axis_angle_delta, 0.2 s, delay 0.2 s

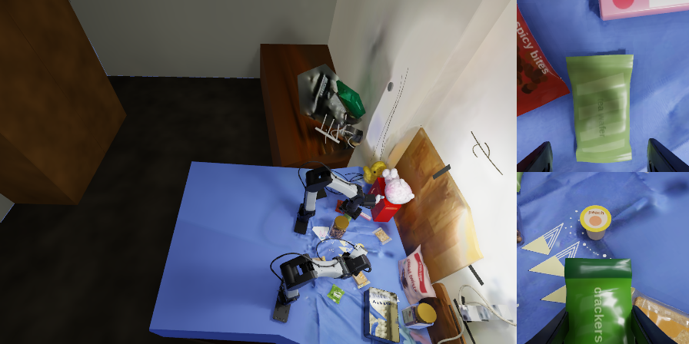R 283 25 112, 31 64 -70, 91 -41 2, 37. L 244 309 64, 6 12 -99, 89 -46 0, 61. Camera -34 -550 1382, -19 59 -78, 95 30 0

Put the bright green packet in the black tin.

right position: 5.2 -3.6 2.3; rotation: 0.27 -0.15 0.95 10.1; gripper: 3.6
left position: 0.0 0.2 -1.2; rotation: 0.70 0.09 0.71 1.4; gripper: 6.1
